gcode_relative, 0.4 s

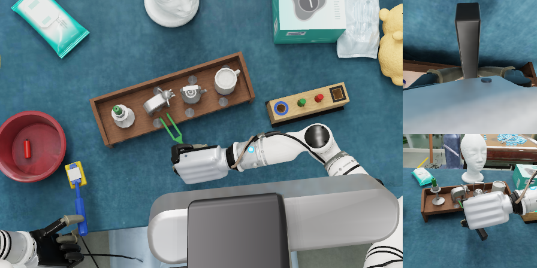R 332 3 88, 53 24 -81, -42 91 0, 17, tips -6 78 129, -6 121 135, -13 89 82, -31 89 77, -50 95 73. L 202 235 162, 51 -81 -29, -46 4 -89, 17, tips -6 73 128, -5 116 135, 6 83 82, 24 84 76, 43 90 74. Camera 210 -16 1111, 15 -2 -99, -12 -99 0

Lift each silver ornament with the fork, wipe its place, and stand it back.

T1 G91 G1 X21.1 Y10.4 Z-0.2 A0.0 B0.0 C0.0 S0.0
T2 G91 G1 X0.0 Y0.0 Z0.0 A0.0 B0.0 C0.0 S0.0
